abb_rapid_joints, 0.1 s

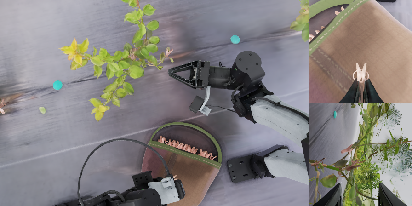R joints 12 86 27 49 -56 -108, 307 -100 155, 36 93 -11, -12 16 98, 40. L joints -85 71 31 -6 0 0, 30 -15 78, 7 -69 -72, -100 -9 -1, 7. Camera 135 -2 828, 16 -4 -99, -24 -97 0
T_ROB_R: MoveAbsJ [12.3,86.2,27.0,48.8,-56.0,-108.2], vmax, fine, tool0;
T_ROB_R: g_MoveTo 40.2;
T_ROB_L: MoveAbsJ [-85.2,70.9,30.8,-6.4,-0.5,0.0], vmax, fine, tool0;
T_ROB_L: g_MoveTo 7.1;

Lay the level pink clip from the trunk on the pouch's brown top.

T_ROB_R: g_MoveTo 39.8;
T_ROB_L: MoveAbsJ [-85.3,72.6,29.7,-3.2,-0.5,0.0], vmax, fine, tool0;
T_ROB_L: g_MoveTo 1.6;
